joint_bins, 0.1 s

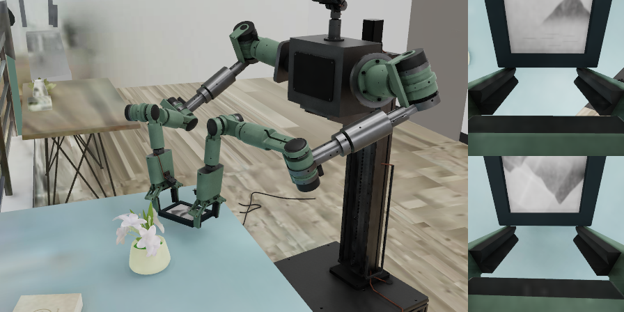R joints 149 -84 -106 -60 37 110 -78, 603 -169 62, -5 11 -99, 93 36 -1, 75. L joints 19 95 -17 -68 -65 81 -14, 541 -6 60, 4 -12 -99, -93 -36 0, 75. Torso joints 597. Base. Camera 1298 1366 857, -50 -80 -34, -85 53 0

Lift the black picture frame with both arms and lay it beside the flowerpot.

130 126 127 133 127 125 124 255 129 127 128 127 130 129 124 255 128 128 128 128
